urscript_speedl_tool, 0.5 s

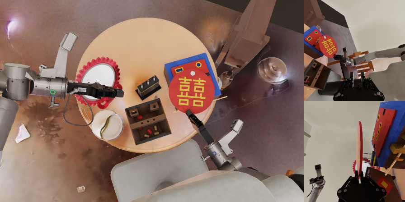R 137 999 198, -58 -8 81, -2 100 9, 5. L -91 737 202, 96 29 -4, 25 -86 -44, 22. Camera 1176, 0 97 24, 100 0 0

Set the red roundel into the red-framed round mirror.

speedl(in_tool([-0.087, -0.101, -0.002, 0.24, -0.35, -0.09]), a=5) # right
rq_move(255) # right
speedl(in_tool([-0.001, -0.001, -0.001, 0.00, 0.00, 0.00]), a=5) # left
rq_move(174) # left
